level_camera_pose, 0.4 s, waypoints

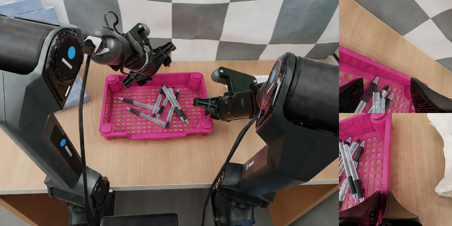R 122 537 434, -35 80 49, 93 37 6, 7. L -25 494 550, 30 75 59, 76 -56 32, 59. Camera 581, 2 78 62, 100 -2 0
R531634359465580549593537506007 L494623387530575559576444532059

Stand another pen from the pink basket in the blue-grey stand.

R530635358464580548592538506001 L504621372535594497586469540060
